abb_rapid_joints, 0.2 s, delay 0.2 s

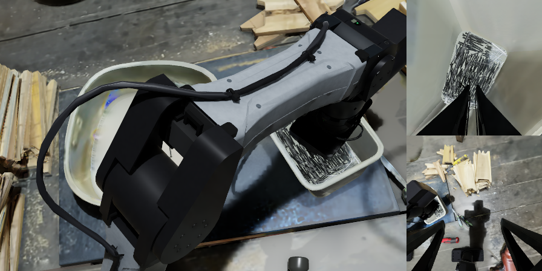R joints -13 75 95 -82 -7 -12, 272 -268 316, 48 2 -88, 2 -100 -1, 98. L joints -44 124 98 -66 -8 -98, 308 -39 52, 8 11 -99, 81 -59 0, 13. Camera 0 0 719, 42 19 -89, 7 -98 -17
T_ROB_R: MoveAbsJ [-12.6,75.0,95.0,-82.1,-7.1,-11.6], vmax, fine, tool0;
T_ROB_R: g_MoveTo 98.2;
T_ROB_L: MoveAbsJ [-44.2,123.7,98.1,-65.6,-7.8,-98.4], vmax, fine, tool0;
T_ROB_L: g_MoveTo 12.6;

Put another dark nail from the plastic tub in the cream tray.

T_ROB_L: MoveAbsJ [-44.3,124.3,96.1,-64.0,-7.7,-98.5], vmax, fine, tool0;
T_ROB_L: g_MoveTo 11.6;
